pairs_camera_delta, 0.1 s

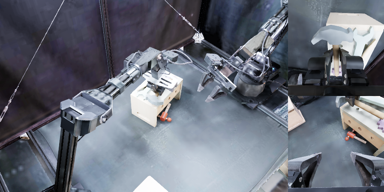R 232 -6 1015, -66 69 28, -26 -57 78, 63. L 58 -13 1021, 14 51 85, -82 -43 39, 10. Camera 906, 0 -67 -74

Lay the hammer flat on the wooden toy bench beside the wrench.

R: position x=+0 y=+0 z=+0 rotation rx=+0.0 ry=+0.1 rz=+0.0 | L: position x=+11 y=-13 z=-2 rotation rx=+2.0 ry=+1.1 rz=-1.0 grip=-10
